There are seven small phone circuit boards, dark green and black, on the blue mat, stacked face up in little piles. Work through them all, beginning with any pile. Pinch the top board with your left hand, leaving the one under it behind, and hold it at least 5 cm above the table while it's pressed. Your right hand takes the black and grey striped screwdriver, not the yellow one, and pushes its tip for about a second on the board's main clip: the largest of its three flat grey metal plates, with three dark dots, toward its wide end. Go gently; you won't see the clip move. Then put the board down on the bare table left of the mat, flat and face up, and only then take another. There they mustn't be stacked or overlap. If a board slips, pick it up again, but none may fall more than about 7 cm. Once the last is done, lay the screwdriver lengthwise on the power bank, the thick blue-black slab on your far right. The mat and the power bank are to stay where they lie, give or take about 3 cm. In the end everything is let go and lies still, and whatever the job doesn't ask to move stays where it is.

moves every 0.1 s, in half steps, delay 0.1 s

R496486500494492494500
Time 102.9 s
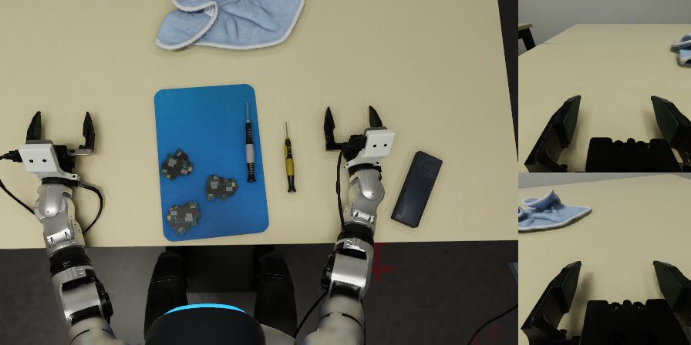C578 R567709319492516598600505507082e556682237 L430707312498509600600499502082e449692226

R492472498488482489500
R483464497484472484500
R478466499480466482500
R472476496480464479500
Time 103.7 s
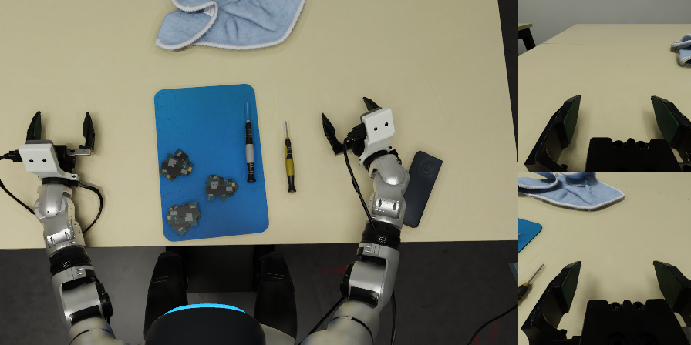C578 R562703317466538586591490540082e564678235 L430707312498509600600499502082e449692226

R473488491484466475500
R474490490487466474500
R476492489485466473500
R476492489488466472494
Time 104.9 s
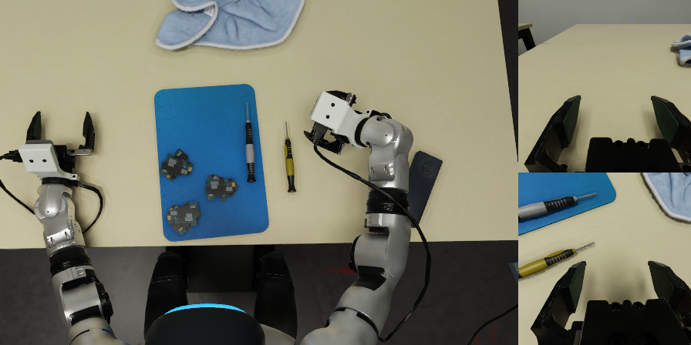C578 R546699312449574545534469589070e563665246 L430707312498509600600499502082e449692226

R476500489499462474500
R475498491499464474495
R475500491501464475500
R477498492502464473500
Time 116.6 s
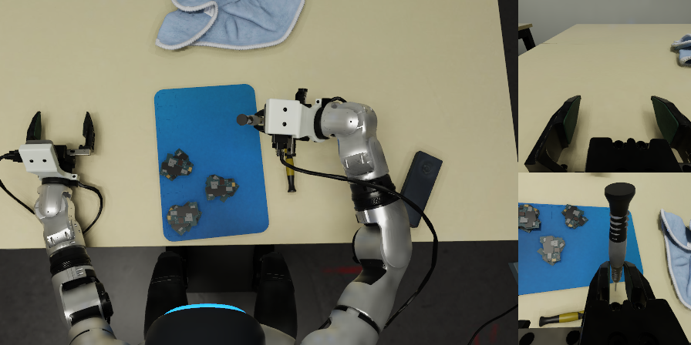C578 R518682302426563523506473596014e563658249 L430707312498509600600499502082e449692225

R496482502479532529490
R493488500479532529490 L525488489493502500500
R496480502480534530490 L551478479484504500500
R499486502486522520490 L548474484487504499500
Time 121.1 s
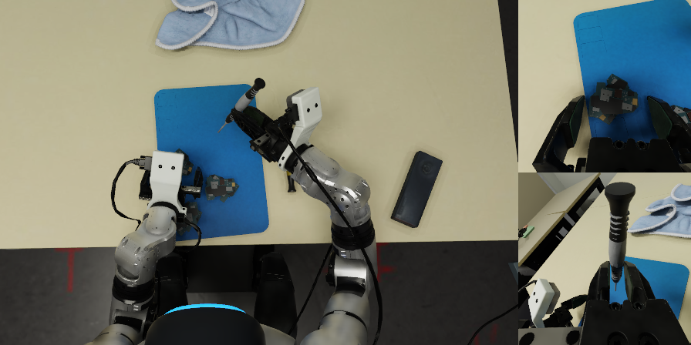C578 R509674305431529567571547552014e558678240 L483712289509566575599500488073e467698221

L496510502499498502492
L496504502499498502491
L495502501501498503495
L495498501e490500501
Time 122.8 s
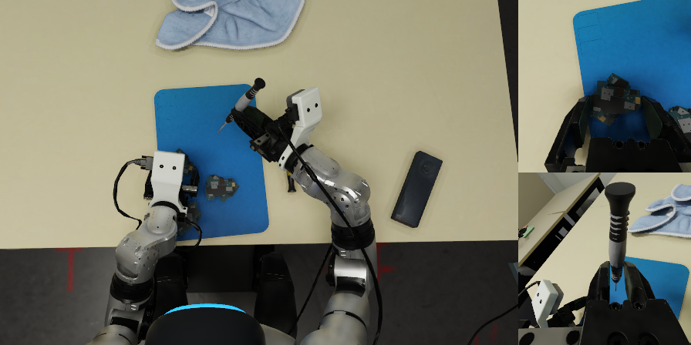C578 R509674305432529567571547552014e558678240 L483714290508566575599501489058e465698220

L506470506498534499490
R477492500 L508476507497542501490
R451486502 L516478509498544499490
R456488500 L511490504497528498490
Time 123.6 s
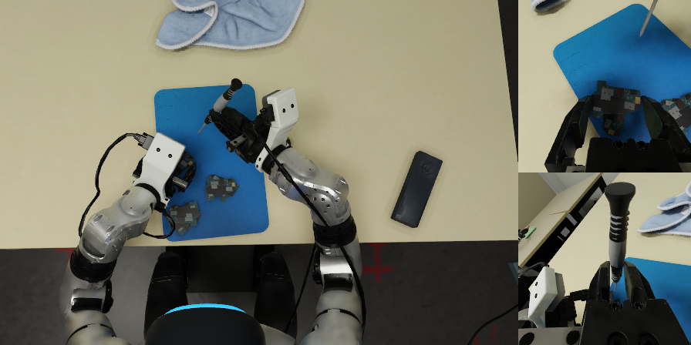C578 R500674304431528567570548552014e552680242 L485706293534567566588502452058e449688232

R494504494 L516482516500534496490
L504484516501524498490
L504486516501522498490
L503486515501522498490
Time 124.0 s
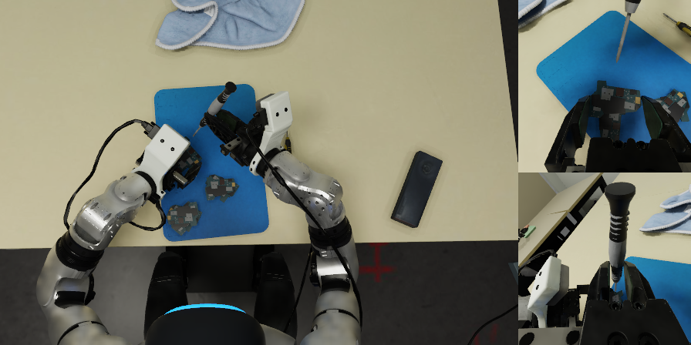C578 R498674303431528567571547552014e551681241 L489704293548567556577498436058e443682235

L499482522504522500490
L501480519505522499490
L499478518505522499490
L496476519505522499490
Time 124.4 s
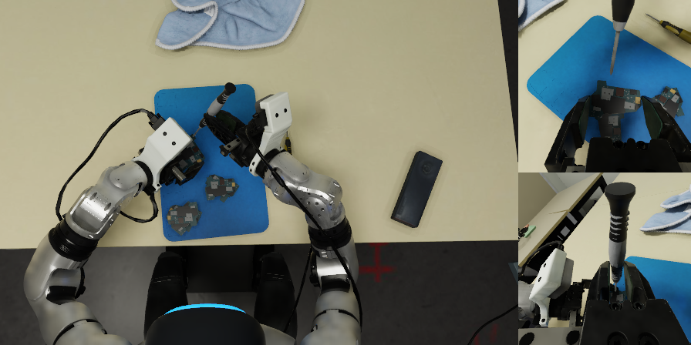C578 R498674303431528567571547553014e551681241 L491703294557567547566497425058e441677238

L496478519504516500490
L493484517504506500490
L492486514
L489486515505496499490
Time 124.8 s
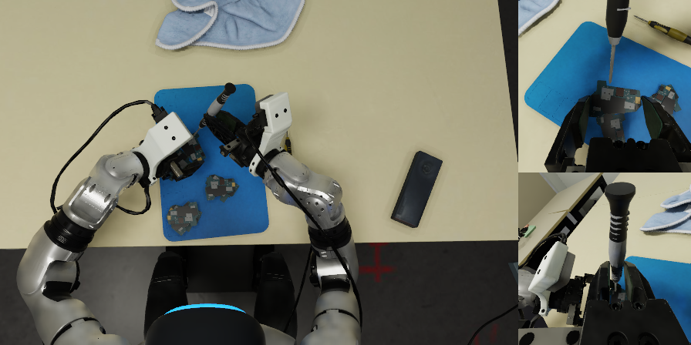C578 R498674303431528567571547553014e551681241 L492702295562567541558497418058e440673240

L489484515505496499490
L489484515507496500490
L489486515507496500490
L490486513505496499490
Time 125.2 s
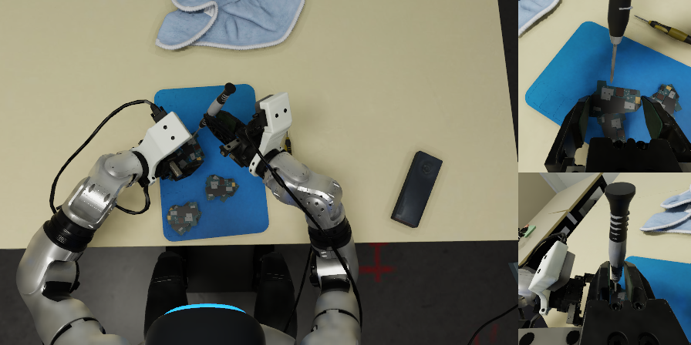C578 R498674303431528567571547553014e551681241 L491701296562567542558497419058e440673240

L495490509
L498496503
hold
hold
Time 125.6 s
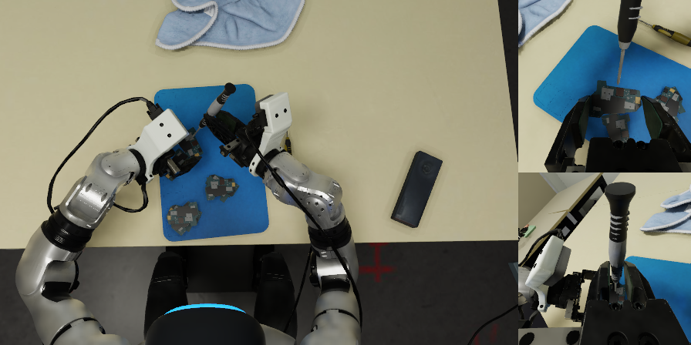C578 R498674303431528567571547553014e551681241 L490700297561566543559498419058e440673240

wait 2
R496508507
R491514511
R492514509
R493514508
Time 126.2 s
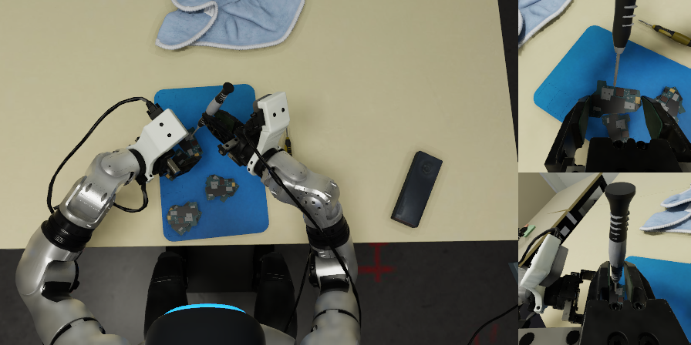C578 R497676304431529567571547552014e551681241 L490700297561566544559498419058e440673240

R496512507
R497514505
R500516504
R499516502
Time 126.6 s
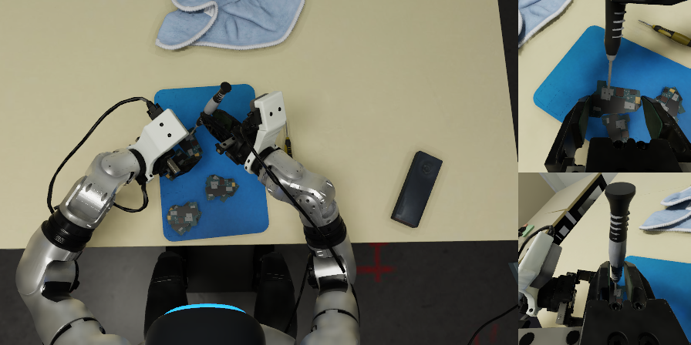C578 R497678305431528567571547553014e550682241 L490700297561566544559498419058e440673240

R499516502
R499512502
R501510503
R501508503
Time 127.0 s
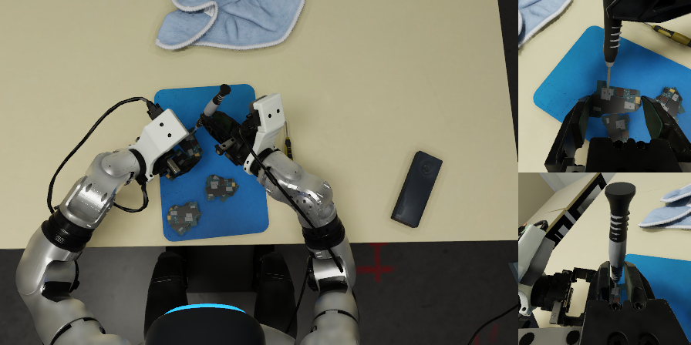C578 R497680305431528567571547553014e550682240 L490700297561566543559498419058e440673240

R500506500
R500506500
R500504500
R500504500
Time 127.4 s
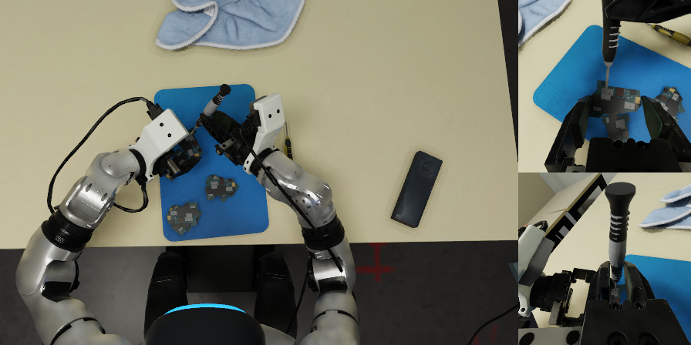C578 R496680305431528567571547553014e550682240 L490700297561566543559498419058e440673240

R500504500
R502504501
R502504501
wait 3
R505482503
R510462506
R540456511 L480500507500498500490
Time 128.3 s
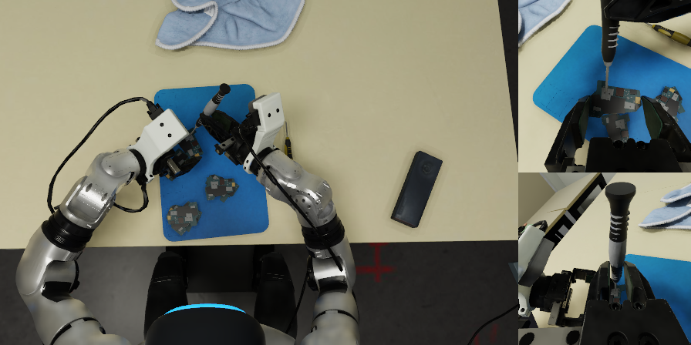C578 R497680305432529567571546552014e551682241 L491700297562566543559498419058e440673240

R561456514501498505490 L458502513499494502490
R550468510501498505490 L460504514499494502490
R534476497502498508490 L448508519499490502490
R525482484502498508490 L434514522497488501490
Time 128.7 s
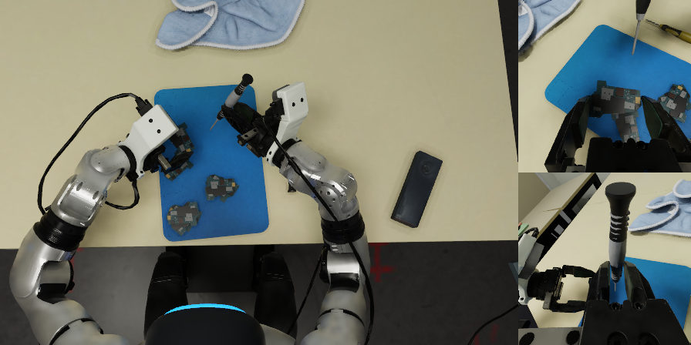C578 R505676307433531567572546551014e555678242 L486699299561565545560499420058e438672239

R530482485503500506490 L429514524497488501490
R513480489506498506490 L426520524497488501490
R503482495504498505490 L423524525499488502490
R501484498504498505490 L424526523499488502490
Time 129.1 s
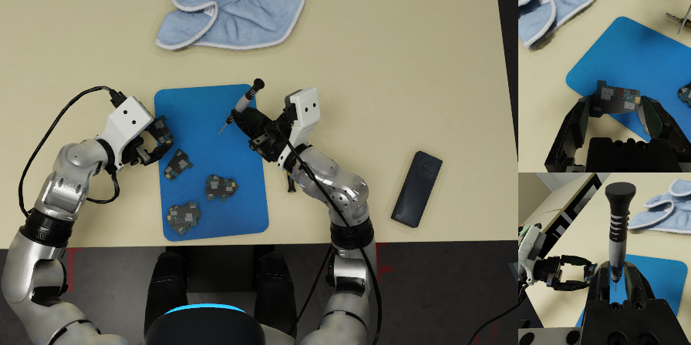C578 R509676305432531567572547551014e558679240 L475701303558565549565499424058e437671238

R501486498 L428536521496488502490
R500486500504500505490 L434542518496488502490
R500486500 L441542515496488502490
R500488500 L457532510499492502490
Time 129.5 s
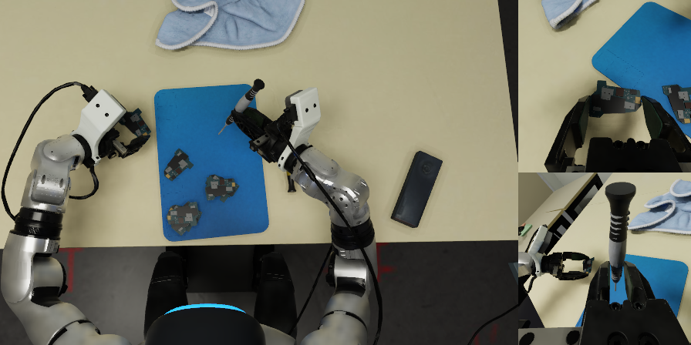C578 R509675305432530567571547552014e558679240 L464706307555565553570499429058e437671238

R500492500 L469532505
R500496500 L478532501
L484530500
L486526501
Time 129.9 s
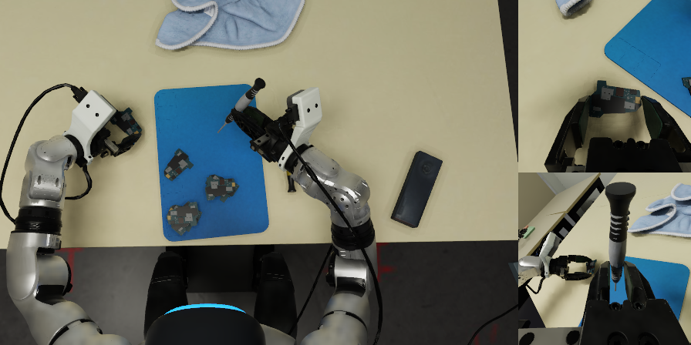C578 R509674305431528567571548552014e558679240 L460710309554564554572499430058e438672239

L487524499
L490518497
L493518496
L496520495
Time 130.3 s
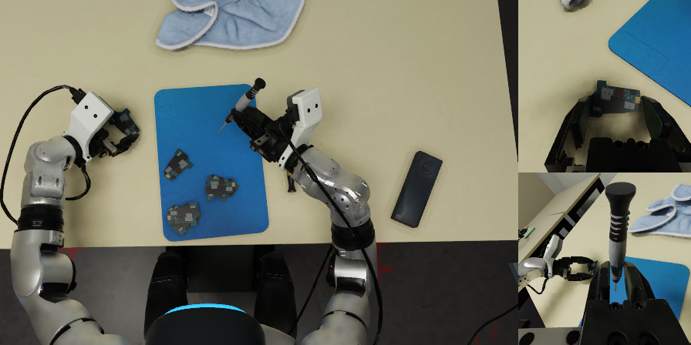C578 R509674305431528567571548552014e558679240 L459713309554564555572499431058e439673239

L494520494
L494516494
L494516494
L496516495
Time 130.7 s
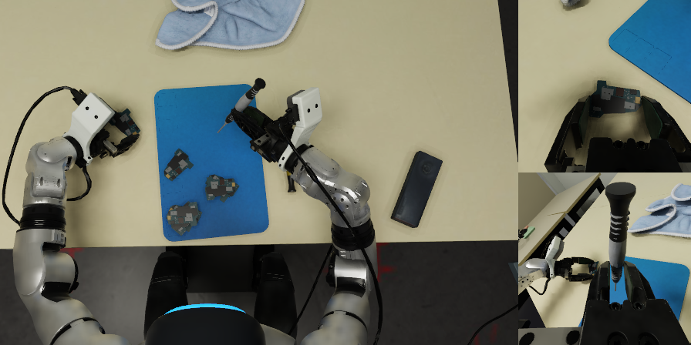C578 R509674305431528567571548552014e558679240 L459714309554564555572499431058e440673240

L496512495
L496508495
L496508495
L496508495
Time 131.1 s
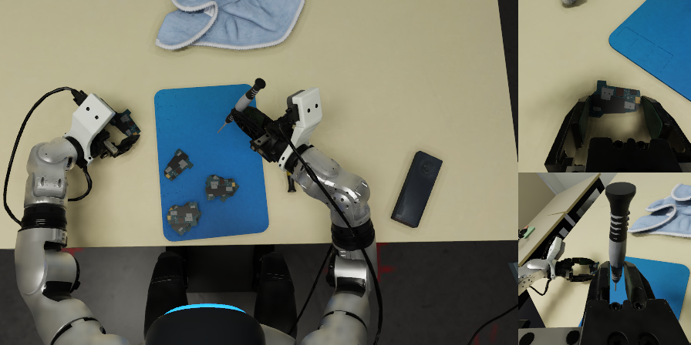C578 R509674305431528567571548552014e558679240 L459715309554564555572499431058e440673240

L496508495
L496508495
L496506495
L496506495
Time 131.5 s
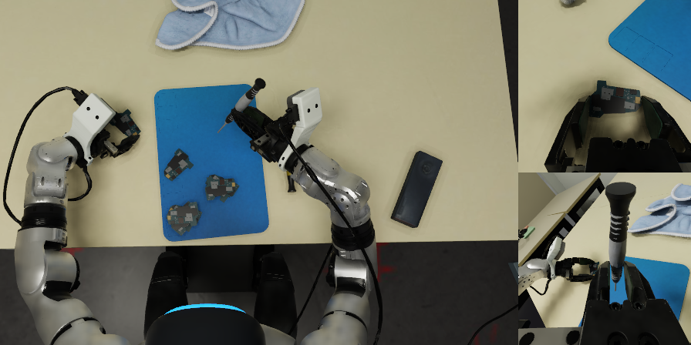C578 R509674305431528567571548552014e558679240 L459715309553565555572500430058e440673240

L498506496
L498506496
L498506496
L498504496
L498504496
L499504497
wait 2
L499504497498498499514
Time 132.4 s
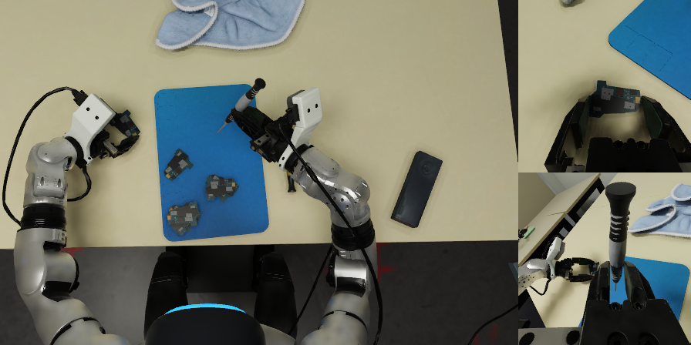C578 R509674305431528567571548552014e558679240 L459715309553565554572500430058e440673240

L501502498498498499513
L501502498498500499510
L505504499
L505504499
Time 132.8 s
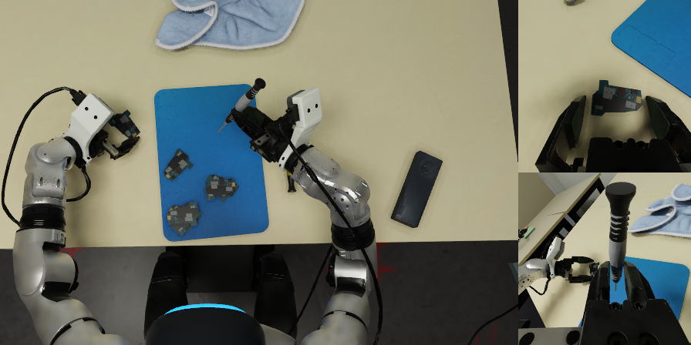C578 R509674305431528567571548552014e558679240 L458715309552565555573500431069e440673240

L504504498
L505500499
L505496499
L505488499
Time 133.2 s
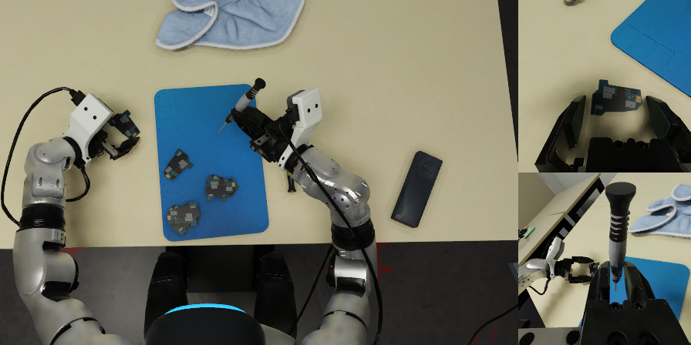C578 R509674305431528567571548552014e558679240 L458715309553565555572500431070e440673240

L505480499
L520460489500498500500
L537438480
L561434470506498497486
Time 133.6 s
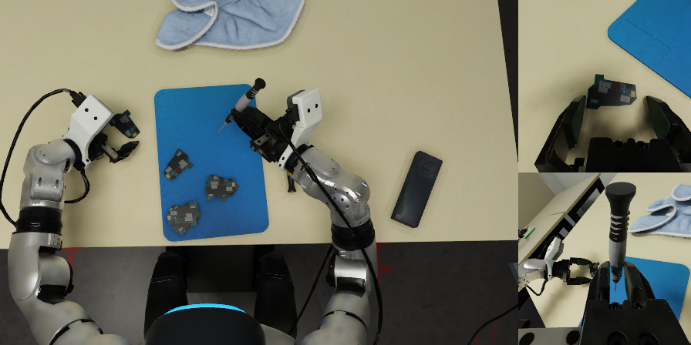C578 R509674305431528567571548552014e558679240 L458714306551569552573498432070e438673238

L578440469510500494486
L580452465510498494492
L575460465510498494489
L570468466509496496490
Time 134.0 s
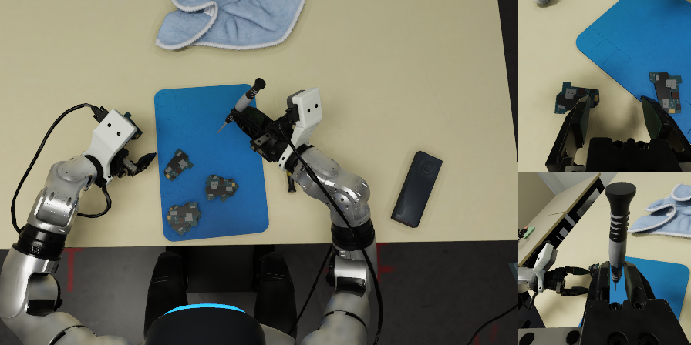C578 R509674305431528567571548552014e558679240 L469710298550569552574497433055e434674232

L565476471509498496494
L550476480509498496500
L536486489509498496500
L526494494509498496500
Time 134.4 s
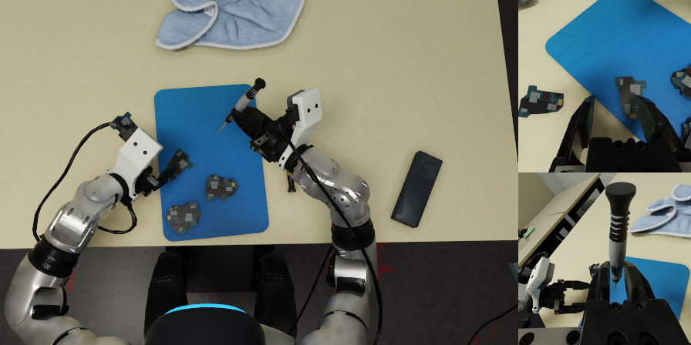C578 R509674305431528567571548552014e558679240 L478709291549569553575498434048e435678229

L524498498509498496500
L521494500509500496500
L520492502508500498500
L516492504510500499500
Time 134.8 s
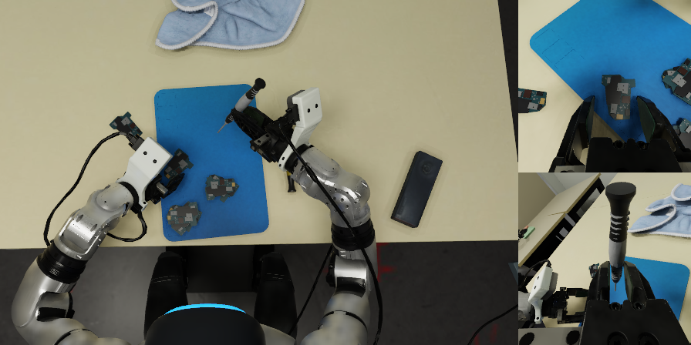C578 R509674305431528567571548552014e558679240 L482712289549569553575497434048e436681228

L512488507508500498500
L507492508508500498500
L505492512509500496500
L505496512509500496500
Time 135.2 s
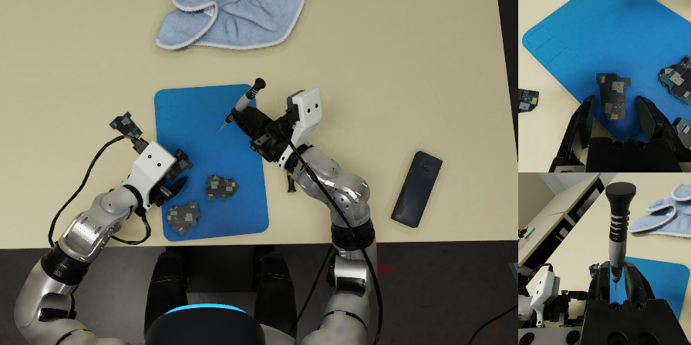C578 R509674305431528567571548552014e558679240 L483713288549569553575497434048e437682227

L504492514508498498500
L503490511507498500500
L504490509
L505490507
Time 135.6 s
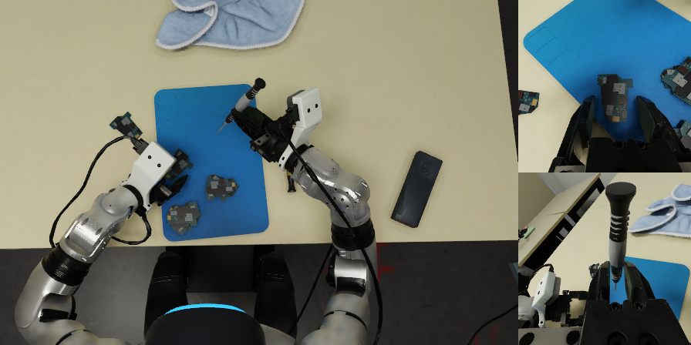C578 R509674305431528567571548552014e558679240 L483714289549568555575498434048e437682227

L505490507
L505490507
L505490507
L505490507
L505486507
L505482507
L505482507
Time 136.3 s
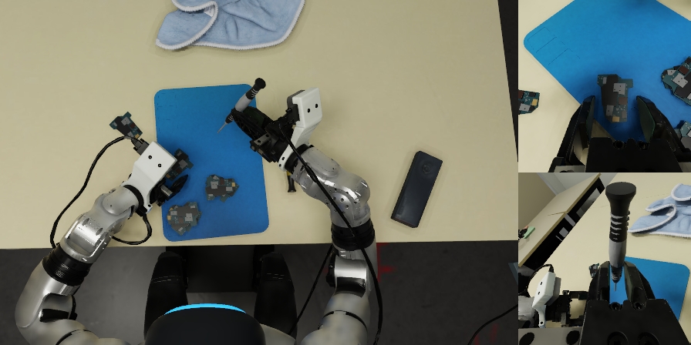C578 R509674305431528567571548552014e558679240 L483714289549568555576499435048e437682227

L503482506505500496500
L504482509505500496500
L504482509506500497500
L504482509506500497500
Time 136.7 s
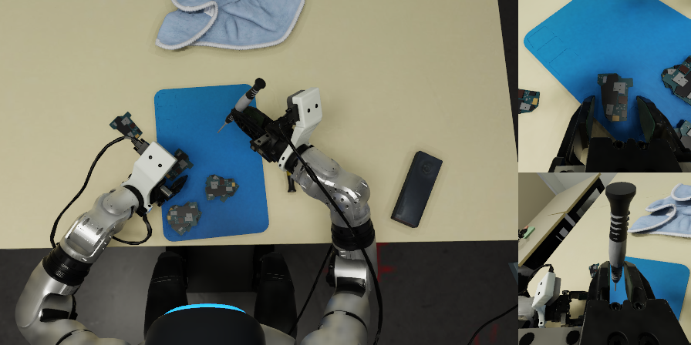C578 R509674305431528567571548552014e558679240 L483714288548568555576499435048e437682227

L504482509506500497500
L504484509506500497500
L503488506
L502492504
L501494503
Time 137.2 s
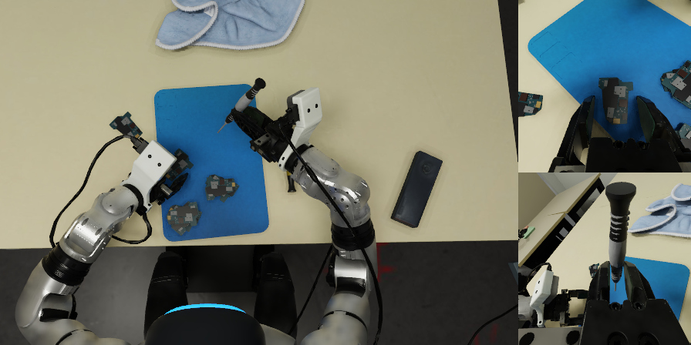C578 R509674305431528567571548552014e558679240 L483712289549567556576499435048e437682227

hold
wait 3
L502506501
L503510502
L502514504
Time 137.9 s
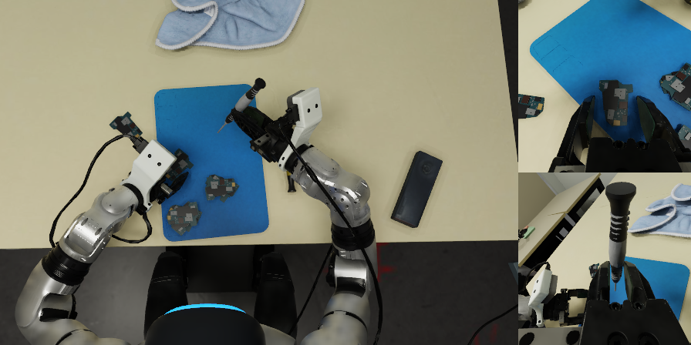C578 R509674305431528567571548552014e558679240 L484712290550566557576499435048e437682227

L502518501
L499516502499500502492
L500516500500500500492
L498514499499500502492
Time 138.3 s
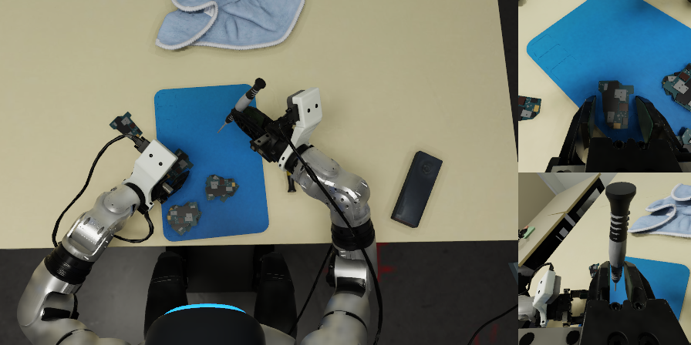C578 R509674305431528567571548552014e558679240 L484713290550566557576499435043e438682227

L501508498
L501508498
L501506498
L501506498
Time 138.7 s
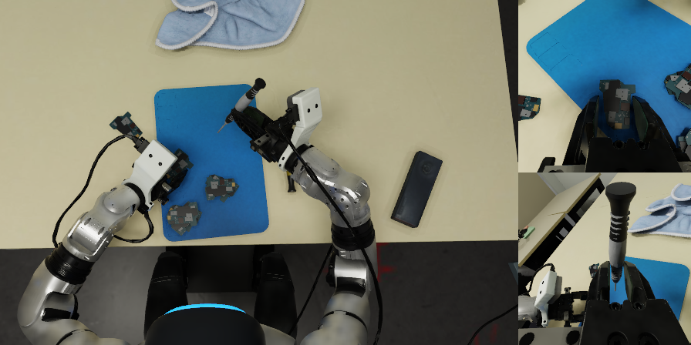C578 R509674305431528567571548552014e558679240 L484714290550565557576499435037e438683227

L500506496
R479504497 L499506497497500501482
R456508496 L499506497497500501482
R447516488 L499506497497500501485
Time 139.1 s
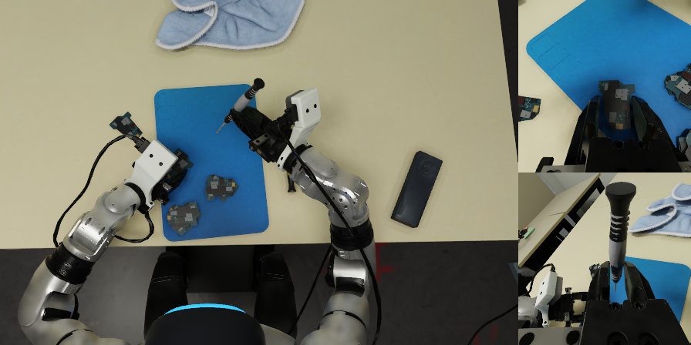C578 R507674305431528567570548552014e557679240 L484714291550565557576500435035e438683227

R450520483 L499504497497500501485
R470512488 L503488499497502501485
R485506494 L504474500497504501490
L513458510498512499490
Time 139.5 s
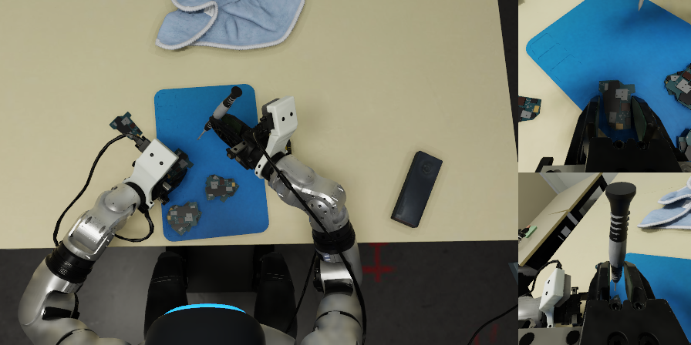C578 R500677303431528567570548552014e553682239 L484714290549567556575500434035e438682228

L519448520502518497490
L518454522501520498490
L512474511498516499490
L508480509497512501490
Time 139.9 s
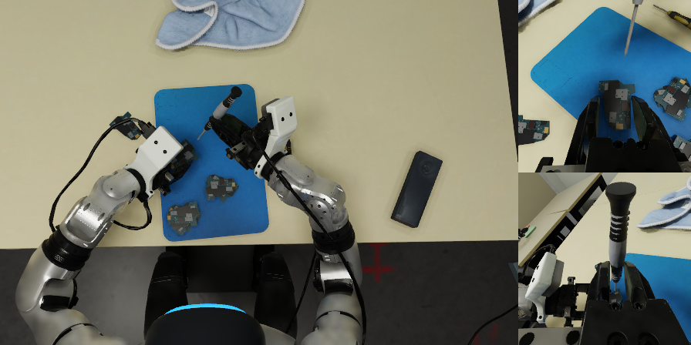C578 R500677303431528567570548552014e553682239 L487706293555566551568499427035e438678234

L507480511500510500490
L505480515502510501490
L502482513502508501490
L502482513503506499490
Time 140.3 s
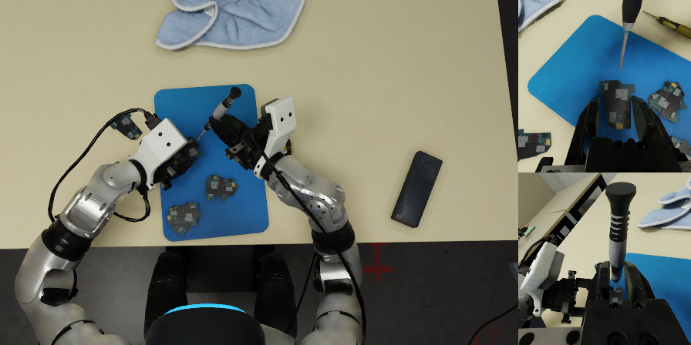C578 R500677303431528567571548552014e553682239 L489703294559566546563498423035e439676237

L504480514503506499490
L504480514503506499490
L504482514
L501488510
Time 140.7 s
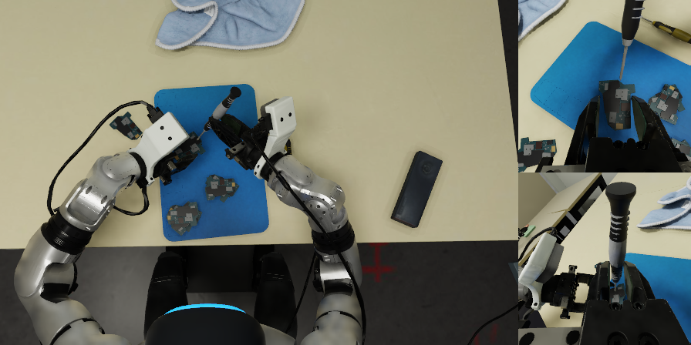C578 R500677303431528567571548552014e553682239 L490701296561567543560498420035e439673239

L500490507
L499490506
L499490506
L499490506
L499490506
L499490506
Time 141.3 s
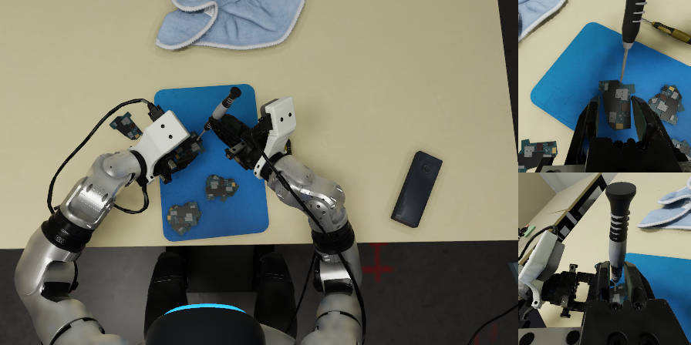C578 R500677303431528567571548552014e553682239 L491701296561567543559498419035e440673240

L499492506
L498496503
hold
hold
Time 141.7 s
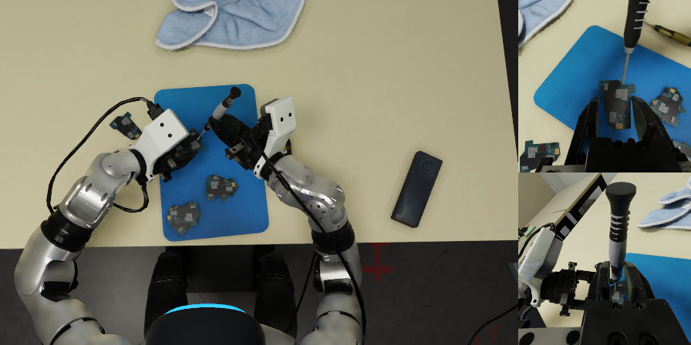C578 R500677303431528567571548552014e553682239 L490700297561566544559499419035e440673240

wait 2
R498508496
R497514494
R497518494
R499514495
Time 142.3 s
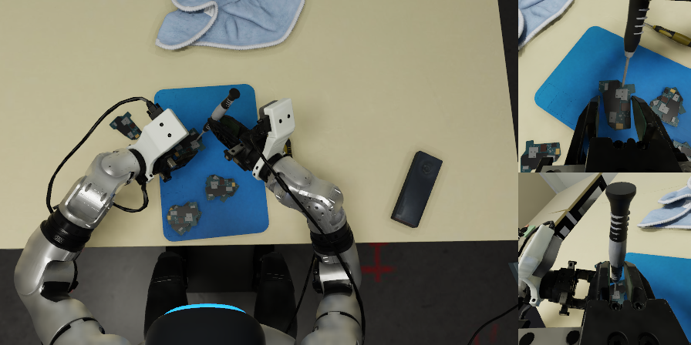C578 R500678302431528567571548552014e553683239 L490700297561566544559499420035e440673240

R500514496
R500516496
R499518497
R501516498
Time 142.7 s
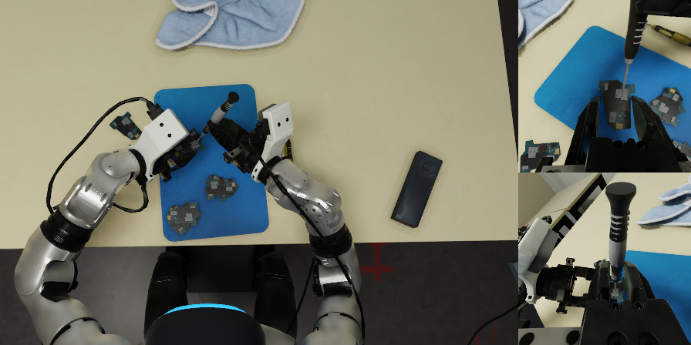C578 R499680302431528567571547553014e553684237 L490700297561566544559499420035e440673240

R501512498
R503512499
R503510499
R503510499
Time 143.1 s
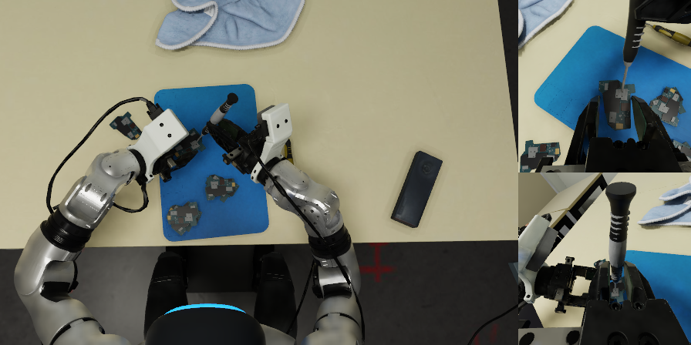C578 R499680301431527567570547553014e553684237 L490700297561566544559499420035e440673240

R503510499
R503510499
R503506499
R502506501
R502504501
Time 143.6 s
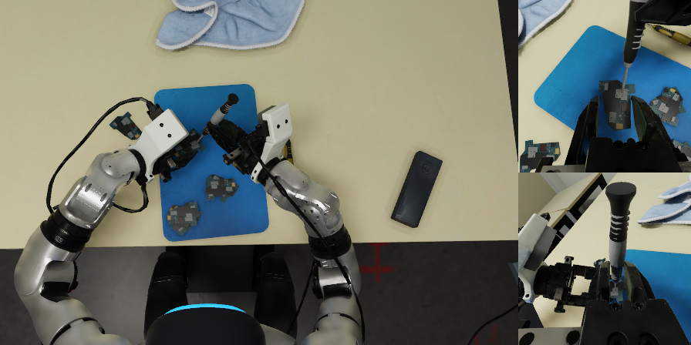C578 R499681301431527567570548553014e553684237 L490700297561566544559499420035e440673240

R502504501
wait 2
R502506501
R500508500
R500506500
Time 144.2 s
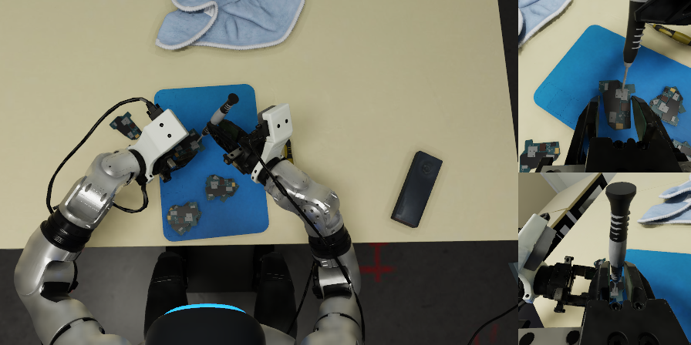C578 R499681302431527567570548553014e553684237 L490700297561566544559498420035e440673240

R501506498
R501506498
R501504498
R501504498
R501504498
R501504498
R501504498
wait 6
R505480503
R510460506
